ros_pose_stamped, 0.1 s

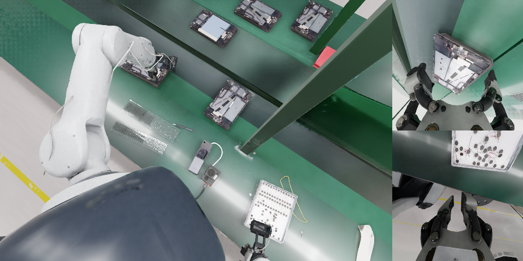R 271 -272 122, 13 11 -98, 64 -77 0, 17. L 344 646 56, 22 19 -96, -62 -73 -29, 121. Camera 199 14 1029, 14 24 -96, 85 -52 0
right_pose: {position: {x: 0.2711, y: -0.2721, z: 0.1219}, orientation: {x: -0.937, y: -0.339, z: -0.083, w: 0.031}}
right_gripper: {position: 0.0167}
left_pose: {position: {x: 0.3443, y: 0.6461, z: 0.0560}, orientation: {x: -0.928, y: 0.343, z: -0.071, w: 0.130}}
left_gripper: {position: 0.1206}

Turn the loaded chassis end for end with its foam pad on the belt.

right_pose: {position: {x: 0.2713, y: -0.2721, z: 0.1218}, orientation: {x: -0.937, y: -0.339, z: -0.083, w: 0.031}}
right_gripper: {position: 0.0173}
left_pose: {position: {x: 0.3398, y: 0.6418, z: 0.0542}, orientation: {x: -0.902, y: 0.409, z: -0.059, w: 0.120}}
